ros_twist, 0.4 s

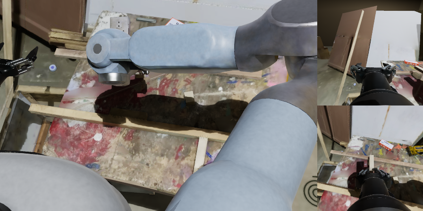R 506 -25 73, 44 1 -90, 3 -100 0, 22. L 546 300 153, 95 -12 -28, -14 -99 -2, 103. Camera -6 -206 850, 46 13 -88, 7 -99 -12

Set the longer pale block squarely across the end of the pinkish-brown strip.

right_twist: {linear: {x: -0.001, y: -0.120, z: 0.000}, angular: {x: 0.00, y: 0.00, z: -0.07}}
right_gripper: {position: 0.000}
left_twist: {linear: {x: 0.000, y: 0.000, z: 0.000}, angular: {x: 0.00, y: 0.00, z: 0.00}}
left_gripper: {position: 0.103}
